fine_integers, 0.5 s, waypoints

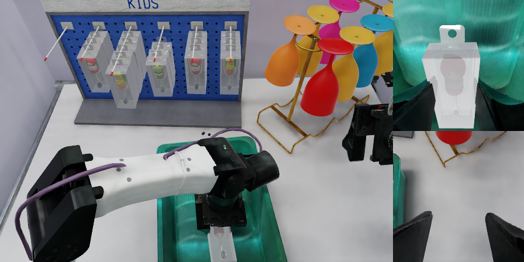R 257 -298 275, 84 8 -53, 8 -100 -1, 65. L 168 -17 85, 22 7 -97, 11 -99 -5, 47. Camera -122 -4 751, 65 5 -76, 2 -100 -4
25665,-29813,27462,-27059,-1103,-14975,6549,16814,-1662,8522,-30620,-1586,-3394,4733

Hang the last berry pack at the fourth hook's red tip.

25656,-29809,27440,-27068,-1109,-14949,6612,20356,3334,17434,-31576,-821,-7725,3546
